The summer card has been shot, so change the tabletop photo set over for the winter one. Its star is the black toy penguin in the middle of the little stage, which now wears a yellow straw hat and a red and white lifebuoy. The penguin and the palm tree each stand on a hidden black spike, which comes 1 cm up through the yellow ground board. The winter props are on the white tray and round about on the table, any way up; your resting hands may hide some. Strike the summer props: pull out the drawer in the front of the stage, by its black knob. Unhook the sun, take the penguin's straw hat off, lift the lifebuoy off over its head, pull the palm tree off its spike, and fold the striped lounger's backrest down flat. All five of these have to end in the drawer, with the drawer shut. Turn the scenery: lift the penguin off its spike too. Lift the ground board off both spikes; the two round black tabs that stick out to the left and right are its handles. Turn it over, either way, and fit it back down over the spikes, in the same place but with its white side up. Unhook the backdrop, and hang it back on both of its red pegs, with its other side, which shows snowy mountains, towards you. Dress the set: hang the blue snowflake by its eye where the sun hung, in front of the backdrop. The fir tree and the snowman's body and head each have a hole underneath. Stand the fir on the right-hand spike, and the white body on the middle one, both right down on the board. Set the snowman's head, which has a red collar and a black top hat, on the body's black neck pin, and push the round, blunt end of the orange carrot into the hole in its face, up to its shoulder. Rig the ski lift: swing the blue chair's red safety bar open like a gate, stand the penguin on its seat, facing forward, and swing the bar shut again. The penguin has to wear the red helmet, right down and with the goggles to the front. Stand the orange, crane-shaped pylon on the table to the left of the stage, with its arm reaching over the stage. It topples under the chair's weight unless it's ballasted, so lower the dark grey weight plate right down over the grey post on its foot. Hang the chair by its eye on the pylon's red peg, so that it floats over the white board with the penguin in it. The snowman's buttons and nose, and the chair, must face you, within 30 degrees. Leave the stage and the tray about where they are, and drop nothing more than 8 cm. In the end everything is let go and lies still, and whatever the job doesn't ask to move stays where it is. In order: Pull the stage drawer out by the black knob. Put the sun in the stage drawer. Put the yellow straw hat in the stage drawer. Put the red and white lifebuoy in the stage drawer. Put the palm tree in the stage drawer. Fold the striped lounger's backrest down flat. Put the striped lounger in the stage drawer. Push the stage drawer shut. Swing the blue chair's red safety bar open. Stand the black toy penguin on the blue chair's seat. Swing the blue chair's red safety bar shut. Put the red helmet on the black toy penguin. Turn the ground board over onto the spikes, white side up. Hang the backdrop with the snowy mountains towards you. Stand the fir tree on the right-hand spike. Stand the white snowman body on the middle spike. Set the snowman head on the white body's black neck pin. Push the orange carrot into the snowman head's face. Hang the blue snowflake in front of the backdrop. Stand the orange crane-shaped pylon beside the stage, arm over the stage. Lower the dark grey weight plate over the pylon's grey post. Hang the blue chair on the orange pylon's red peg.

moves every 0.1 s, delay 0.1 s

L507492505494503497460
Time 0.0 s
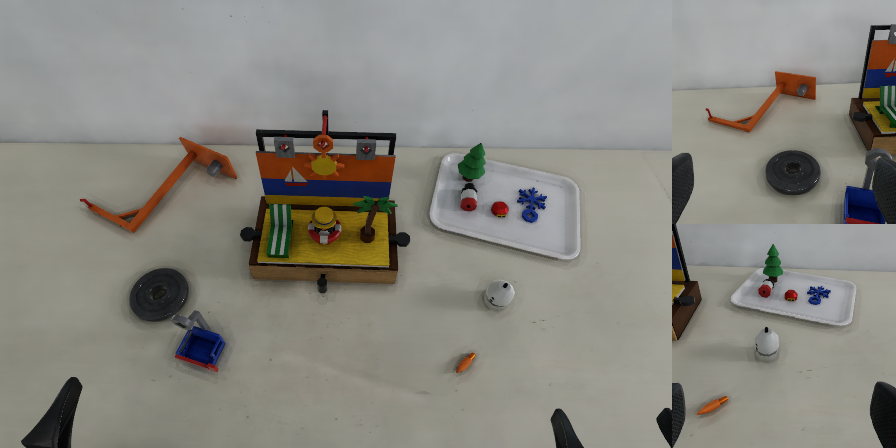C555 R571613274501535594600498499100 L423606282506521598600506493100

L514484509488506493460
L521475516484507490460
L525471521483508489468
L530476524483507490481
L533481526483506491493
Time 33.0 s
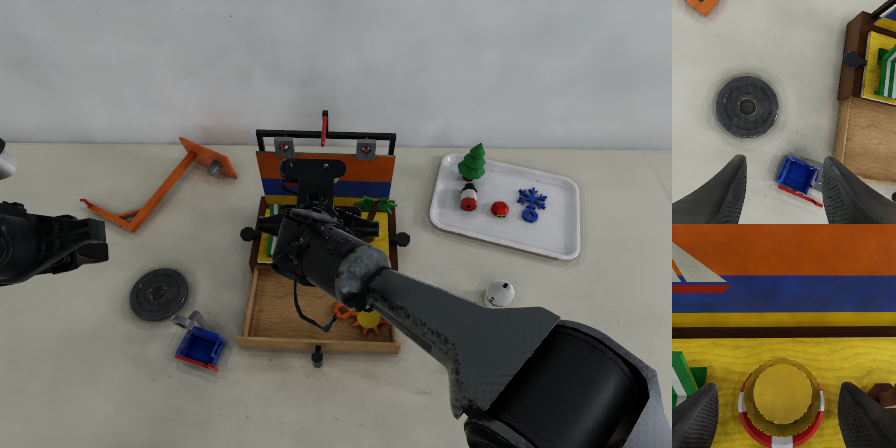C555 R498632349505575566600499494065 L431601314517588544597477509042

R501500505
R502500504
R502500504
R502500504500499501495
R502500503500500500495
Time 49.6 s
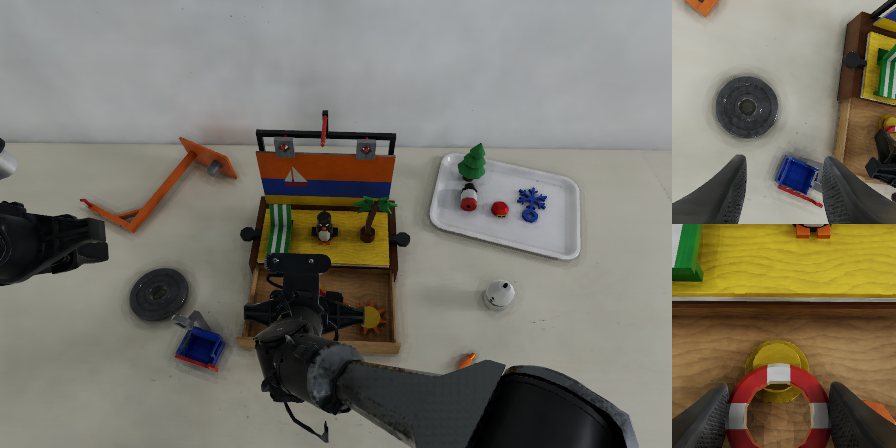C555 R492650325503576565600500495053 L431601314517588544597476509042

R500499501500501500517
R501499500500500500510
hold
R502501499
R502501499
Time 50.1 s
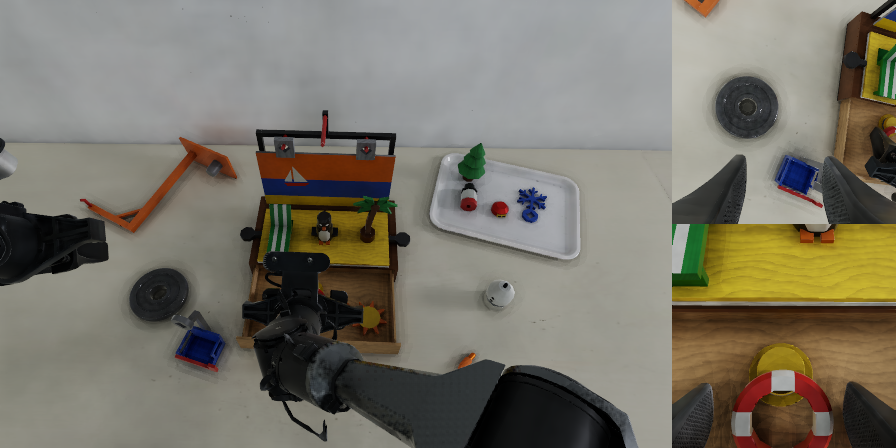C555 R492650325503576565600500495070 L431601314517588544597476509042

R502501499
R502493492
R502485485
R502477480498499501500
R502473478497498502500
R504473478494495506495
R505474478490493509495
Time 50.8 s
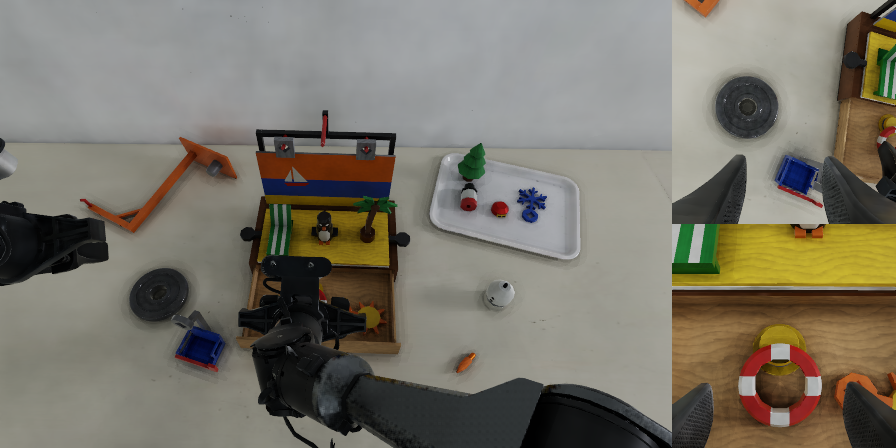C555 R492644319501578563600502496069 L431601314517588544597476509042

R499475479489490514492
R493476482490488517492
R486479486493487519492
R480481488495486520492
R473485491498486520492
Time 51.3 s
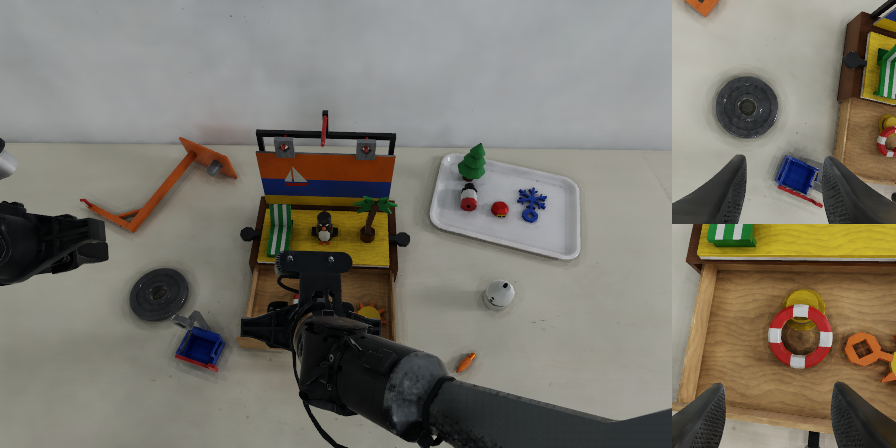C555 R491635310478583551597521508055 L431601314517588544597476509042

R469488493501486521492
R466492500506488521492
R465495507507488521492
R476497507507494515492
R483501511510497510492
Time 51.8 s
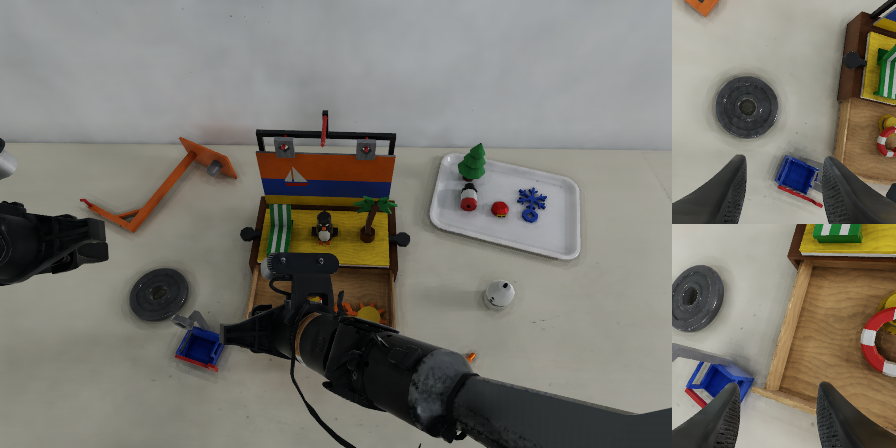C555 R479632309451574546587543523041 L431601314517588544597476509042

R493502513511501506495
R493503524516504507500
R501503533520508505500
R507501537521511503500
R517498537522513498500
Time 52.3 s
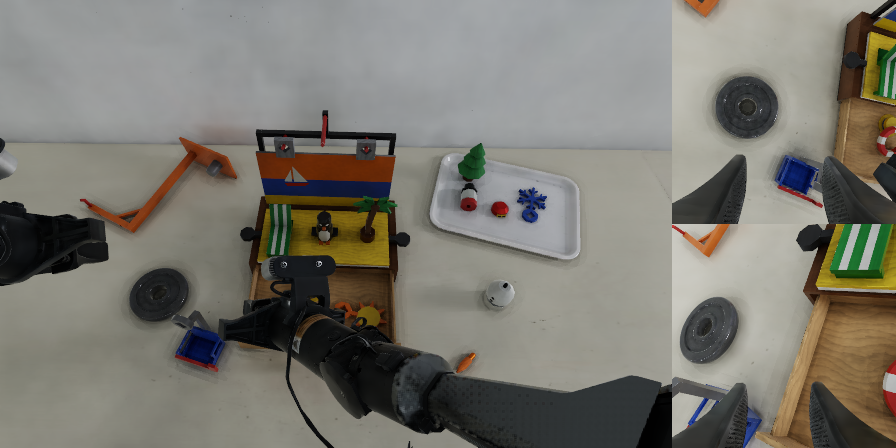C555 R476635316444560558583548530034 L431601314517588544597476509042

R524496536521514496500
R532494533520515493500
R537494531518516491500
R542494528516516489500
R545494526515517488500
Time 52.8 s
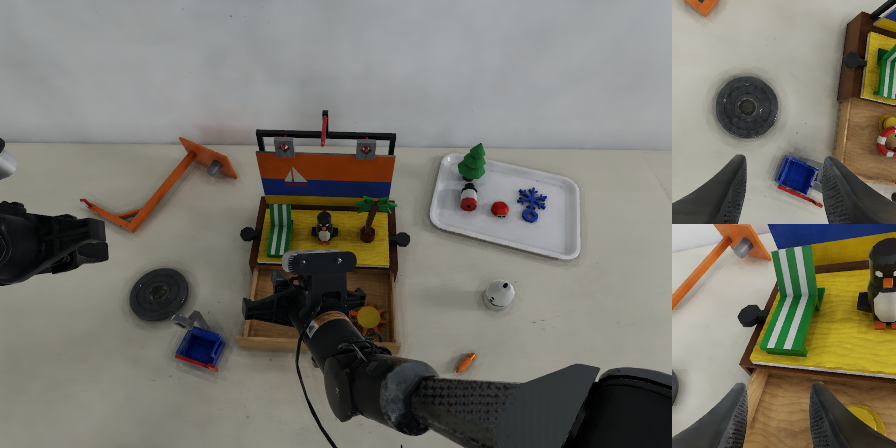C555 R486634328461547579591534525034 L431601314517588544597476509042

R532496517511512491500
R535496516510513490500
R539495515509514489500
R535496513508512490500
R534496511507511490500
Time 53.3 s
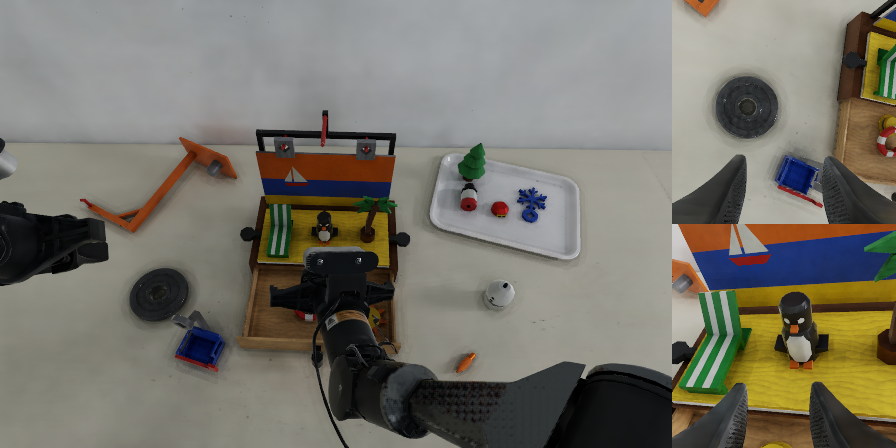C555 R498633333481540589597518513034 L431601314517588544597476509042

R532496509506510491500
R531496508505510491500
R528496508505509492500
R521496506504507494500
R517498508503506495500
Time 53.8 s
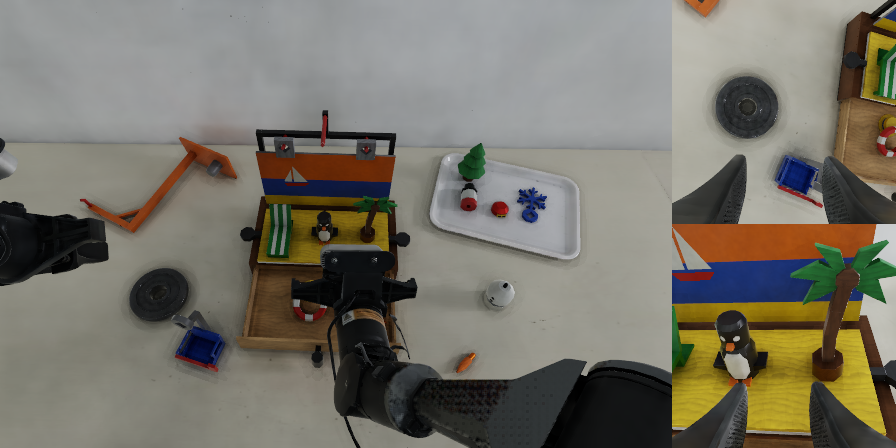C555 R507632335493537592600508504034 L431601314517588544597476509042

R515500509503505496500
R515500510503505496500
R513498512504504497500
R512496512504504497500
R511495513504504497500
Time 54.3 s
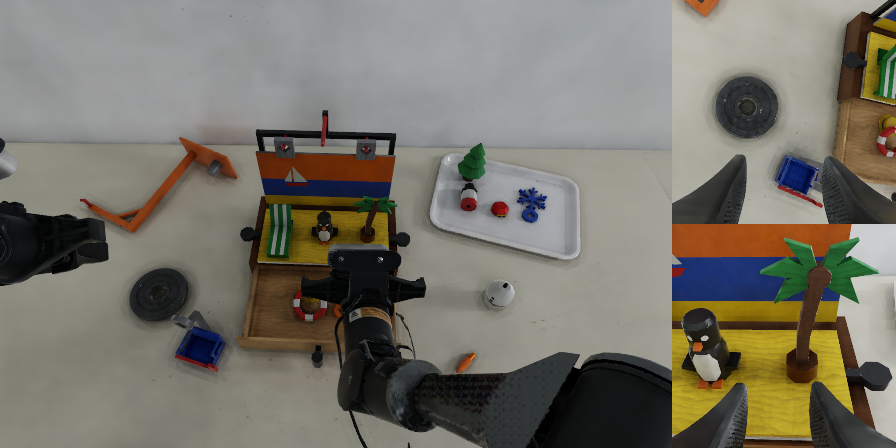C555 R512633336499537593600503500034 L431601314517588544597476509042

R509494511504504498500
R507494508504503498500
R506494507503503499500
R506494506503502499500
R505494506503502499500
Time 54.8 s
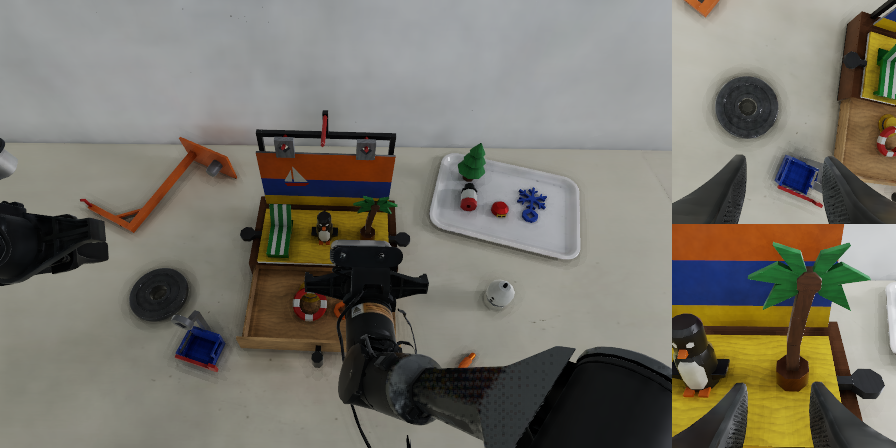C555 R513633338501536593600501498034 L431601314517588544597476509042

R505495506503502499500
R504495505502502499500
R503497503
R502499501
hold
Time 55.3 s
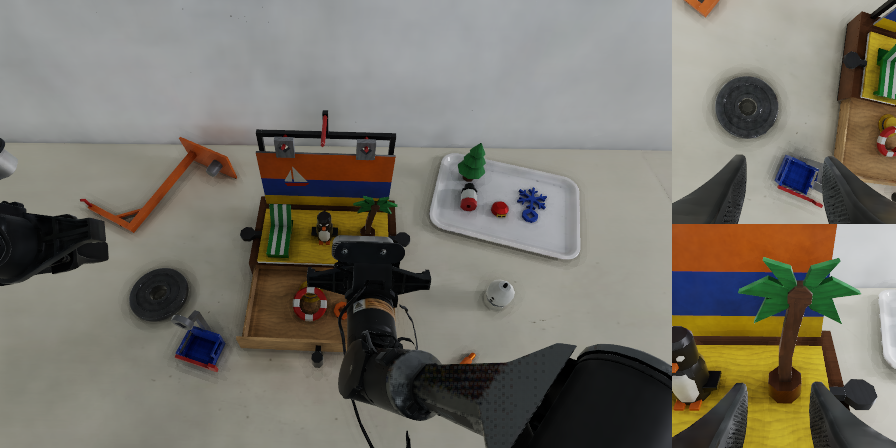C555 R514632339503535594600500497034 L431601314517588544597476509042

hold
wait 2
R501502506501501500500
R502503513
R502504517501502500500
R501504517
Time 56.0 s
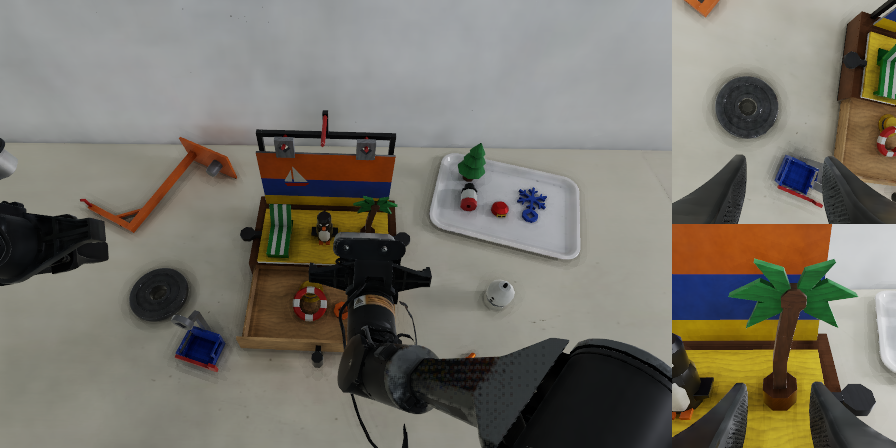C555 R515632341505534594600501495034 L431601314517588544597476509042

R498504513
R497504510
R496505509
R496505508
R496504506
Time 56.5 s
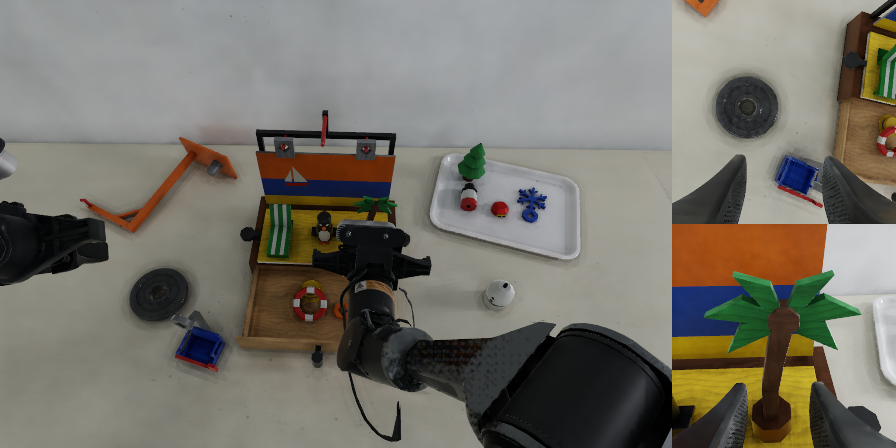C555 R517634347507532594600501492034 L431601314517588544597476509042

R496504505
R495504505
R495504504
R496504504
R496503502
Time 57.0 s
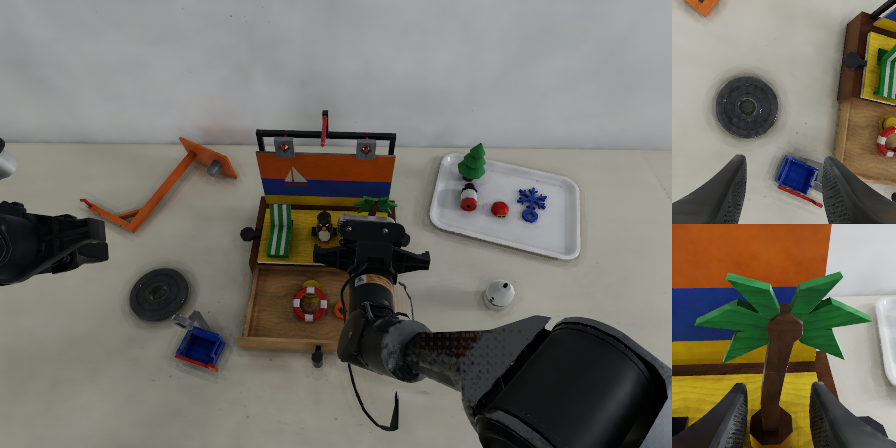C555 R517634349507532594600501492034 L431601314517588544597476509042

R496502501
R495502500499498500494
R495502499499498500494
R495502499499498500489
R496502499499498500489
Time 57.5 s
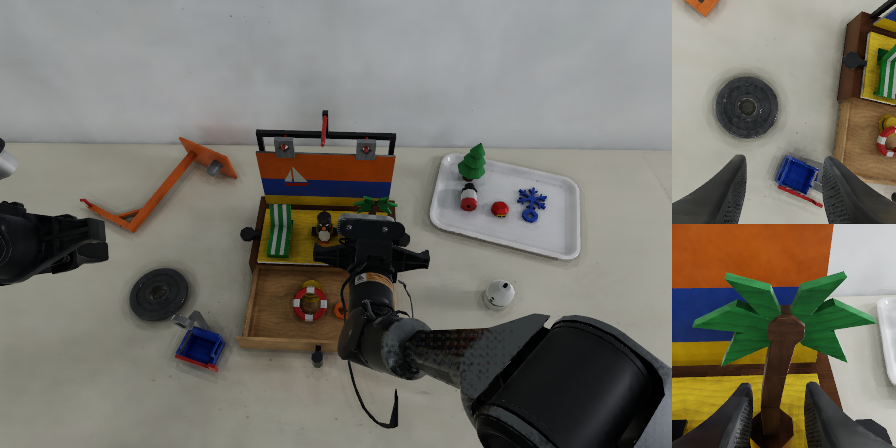C555 R517635350507533594600501492028 L431601314517588544597476509042

R497501499499498500489
R498501499499499500490
R500500500500500500492
R501499500500500500495
R501499500500500500495
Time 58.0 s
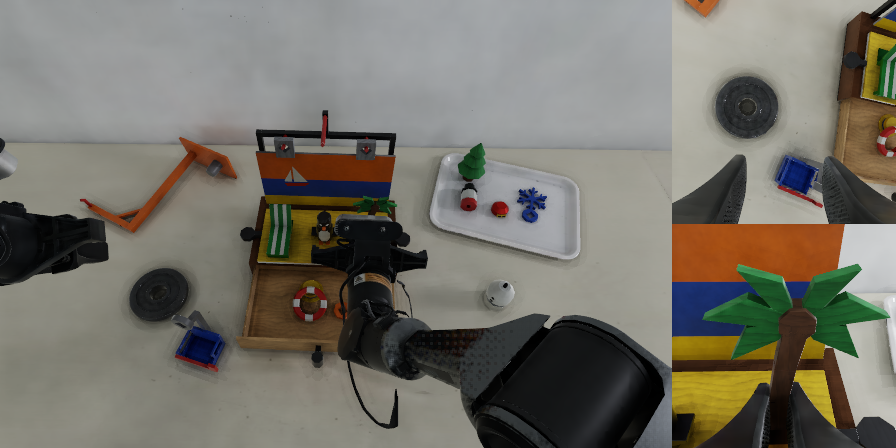C555 R516635350505534594600501494009 L431601314517588544597476509042

R500499500500500500495
R500499500500500500495
R500499500500500500504
R500499500
R501500500
hold
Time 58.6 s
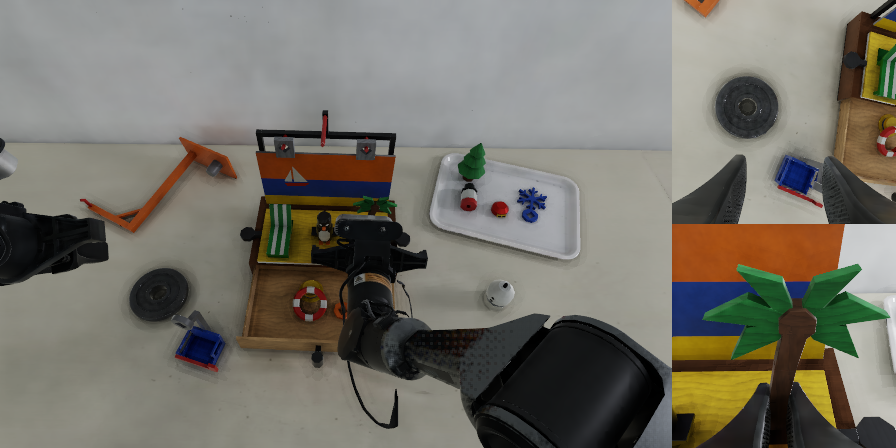C555 R516635350505534594600501494009 L431601314517588544597476509042

R500494501
R499489501
R499484501
R500480500
R502482494497500506500
R503485488493499510500
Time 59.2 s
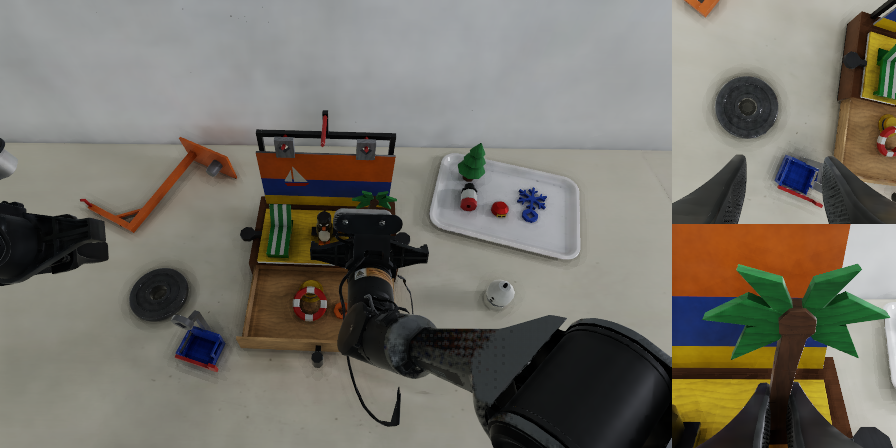C555 R515632350504535594600500495009 L431601314517588544597476509042

R505490479489498515500
R508493474486497518500
R508494471485498520500
R506492471485498520500
R504491472486498520500
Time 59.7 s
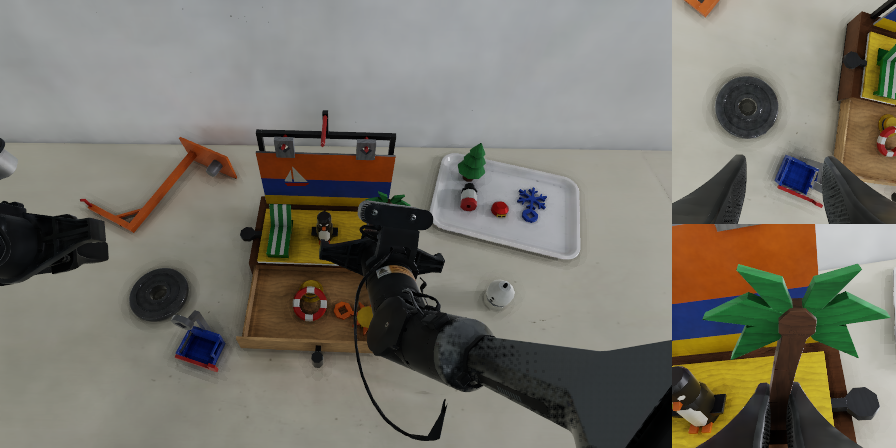C555 R517627341492548587598521497009 L431601314517588544597476509042

R503490472486498520500
R502490473485499520500
R501490474485500520500
R500492476484500519500
R499494477483500518500
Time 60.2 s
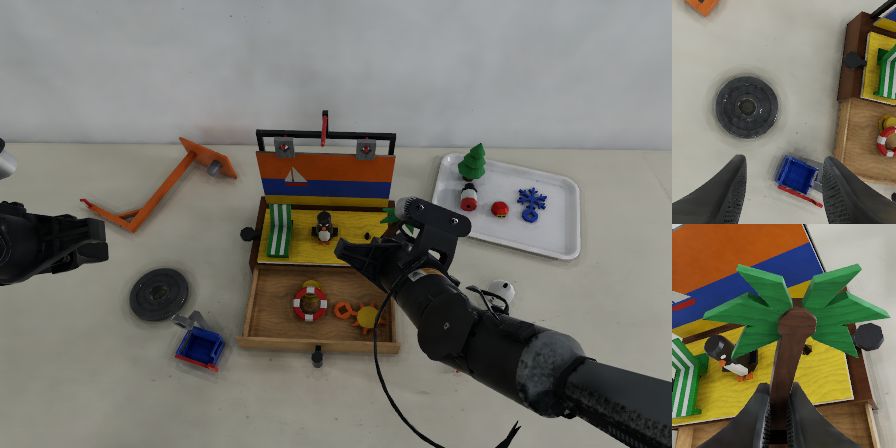C555 R517622330475559576588547492009 L431601314517588544597476509042

R497497479482500517500
R495499480481501516500
R494503481479502515500
R492504483478503514500
R490506486477503512500
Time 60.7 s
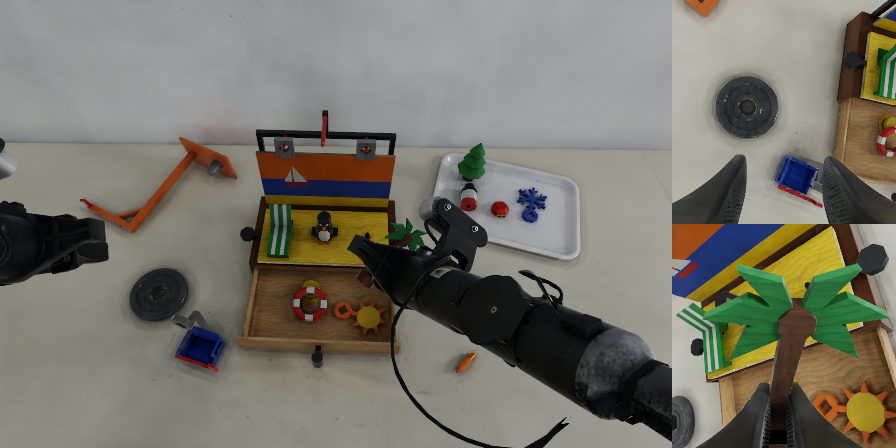C555 R516621323462568562576561480009 L431601314517588544597476509042

R489507489478502511500
R488511490478502509500
R487516490476501508500
R485518491475502507500
R485519492474502506500
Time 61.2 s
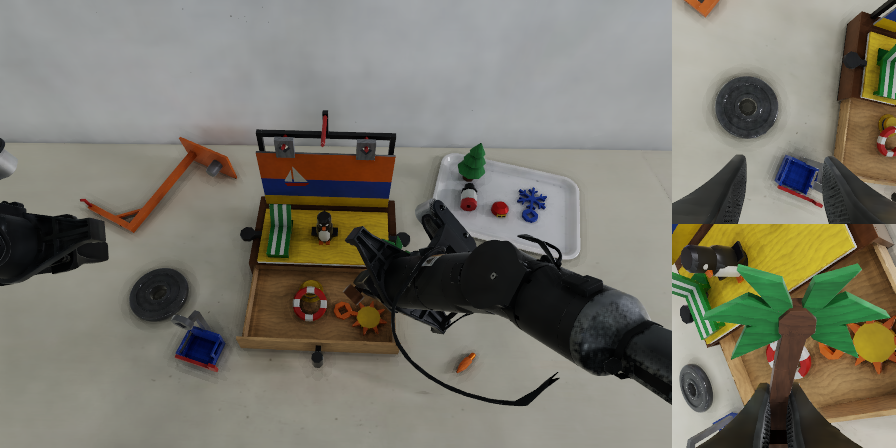C555 R511625317451578539565562456009 L431601314517588544597476509042

R485519493474502504500
R486519494474501503500
R487519495475501502500
R487518496475501501500
R489517497478502500500
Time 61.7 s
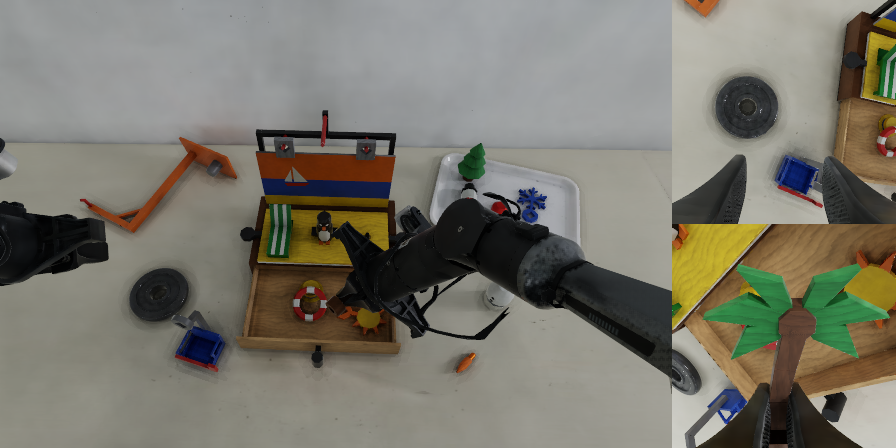C555 R506632316447584514561549438009 L431601314517588544597476509042

R491515497481501500500
R495516497488501500500
R498517498493501500500
R499520499496501500500
R498521500
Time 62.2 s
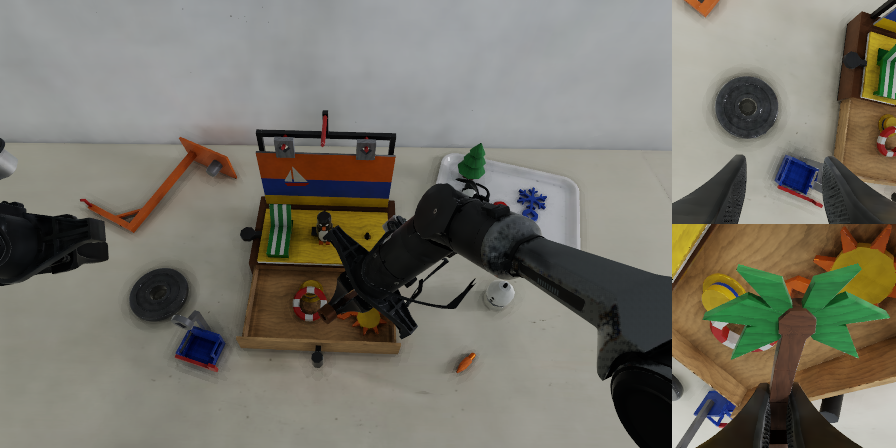C555 R503639315448585497561535429009 L431601314517588544597476509042

R498520501
R499514500
R499513499
R499512499
R499513499
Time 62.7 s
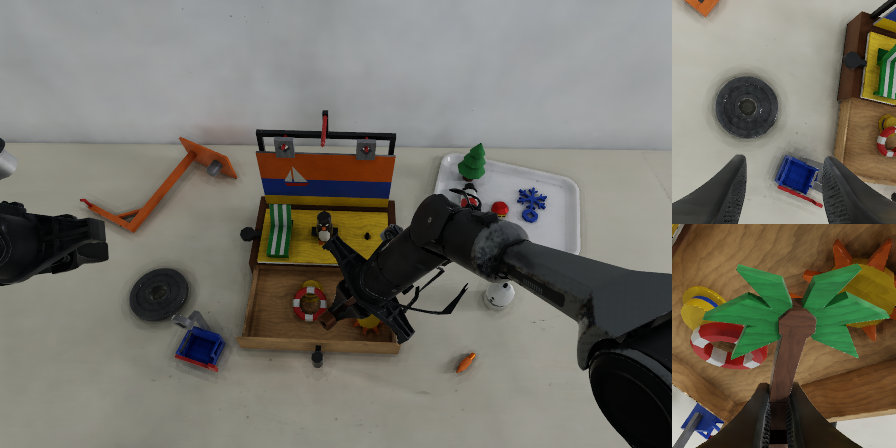C555 R502644315447585495562534429009 L431601314517588544597476509042

R499514499
R499514499
R500514499
R500511499
R500508498
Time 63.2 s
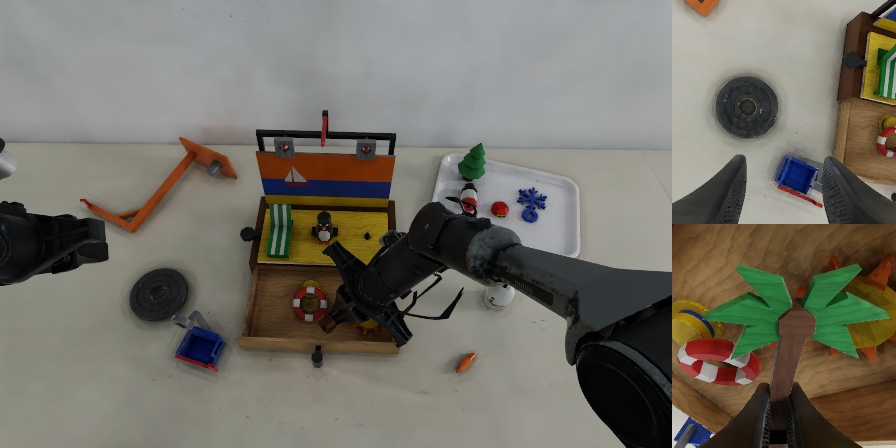C555 R502648315447585495562534429009 L431601314517588544597476509042

R500505498
R499504499
R499504499
R499504499
R500503499
R500503499
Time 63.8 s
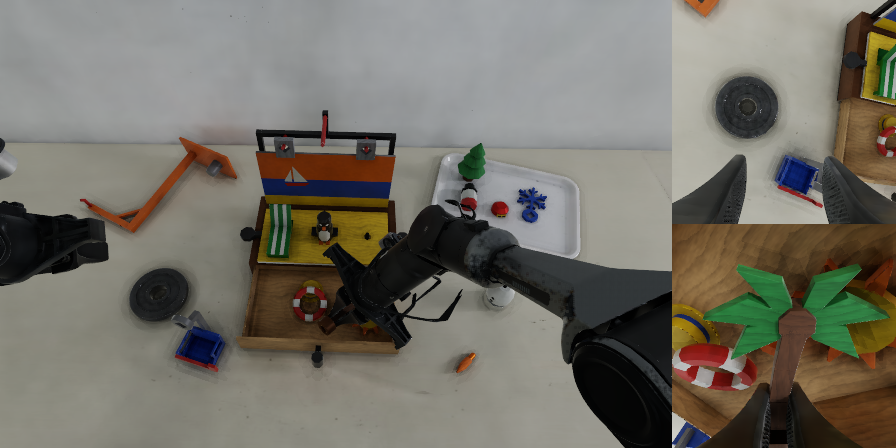C555 R502649315447585495561534429009 L431601314517588544597476509042

hold
hold
hold
hold
hold
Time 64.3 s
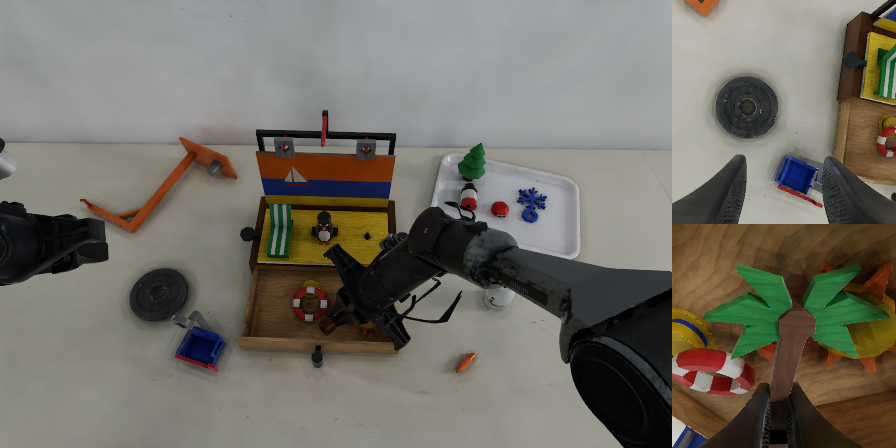C555 R502650315447585496560534428009 L431601314517588544597476509042

hold
R500500500500500500517 L510505507502501502494
R500499500500500500517 L520511514504502503494
R500500500500500500510 L528516521506502504489
L531523523506501505489
L529523521505501505489
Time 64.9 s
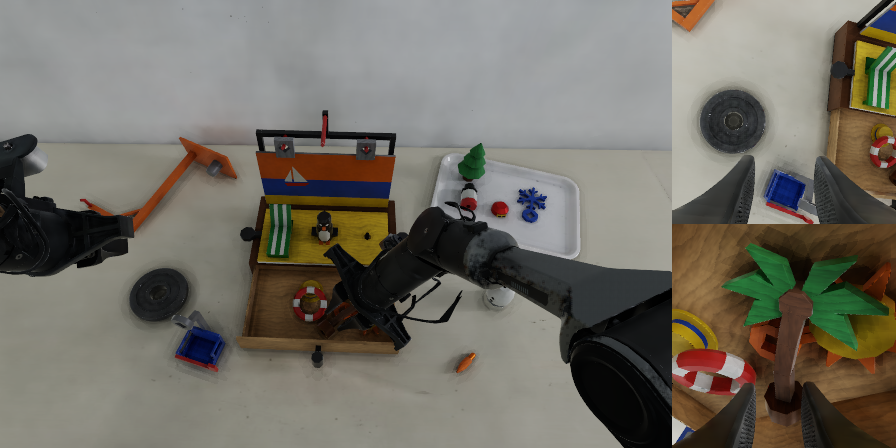C555 R502650315447585496560534428025 L437602318516586548597478506031

R504493500 L529523521505501505489
R508487501 L531523522505502506489
R511481500 L533523523506502506489
R514477499501498499500 L533523524506502506491
R516476498503497498500 L534520525507502505493
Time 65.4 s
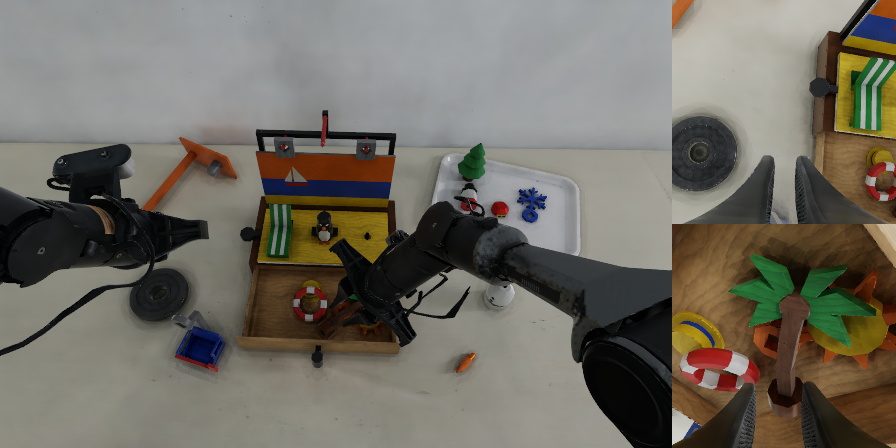C555 R505647316447584497559534427025 L450611326510584554599486503010

R517477497503496497500 L535518526508503505495
R520479496506495494500 L536517526508503504500
R523480496508494492500 L537517526508503504500
R525480495510493491500 L537518525508503504500
R528480497512492489500 L537518525508503505500
